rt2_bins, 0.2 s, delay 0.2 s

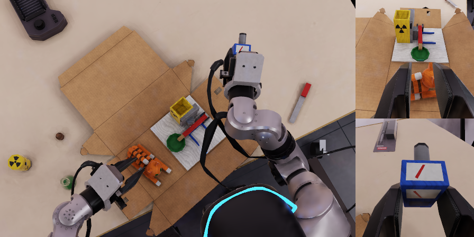R 355 -180 148, 84 -43 -34, -47 -88 -3, 34. L 230 113 110, 28 -87 -40, -95 -31 1, 24. Camera 123 67 918, 20 -9 -98, -41 -91 0

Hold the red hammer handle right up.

0 124 146 133 126 123 146 255 128 128 128 128 128 128 181
